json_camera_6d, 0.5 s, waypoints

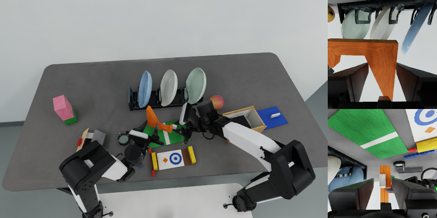R 55 80 843, -73 14 67, -32 79 -52, 33. L -53 66 846, 34 -78 53, -94 -28 19, 46. Camera 878, -1 -55 -83
{"right": {"position": [0.055, 0.080, 0.843], "rotation": [0.599, 0.598, 0.533, -0.324, 0.789, -0.522], "gripper": 0.033}, "left": {"position": [-0.053, 0.066, 0.846], "rotation": [0.003, 0.559, 0.829, -0.942, -0.277, 0.190], "gripper": 0.046}}

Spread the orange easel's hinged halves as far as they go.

{"right": {"position": [0.055, 0.080, 0.843], "rotation": [0.601, 0.598, 0.531, -0.324, 0.789, -0.522], "gripper": 0.000}, "left": {"position": [-0.053, 0.066, 0.846], "rotation": [0.002, 0.560, 0.829, -0.942, -0.277, 0.190], "gripper": 0.031}}
